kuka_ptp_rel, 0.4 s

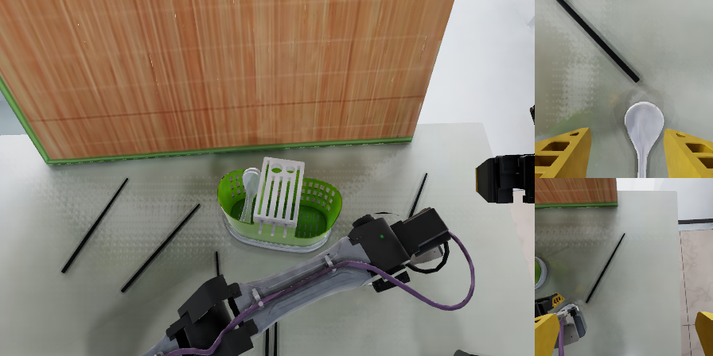R joints -13 77 99 -83 -5 -11, 275 -358 315, 49 -2 -87, -1 -100 1, 93. L joints -68 144 135 -62 -3 9, 223 -207 74, 18 -29 -94, -96 -26 -11, 49. Camera 32 22 849, 44 -2 -90, -5 -100 -1

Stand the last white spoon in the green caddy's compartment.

L: PTP_REL {A1 -0.11, A2 0.32, A3 0.51, A4 -0.31, A5 -0.21, A6 0.00}
L: GRIP(48.5)
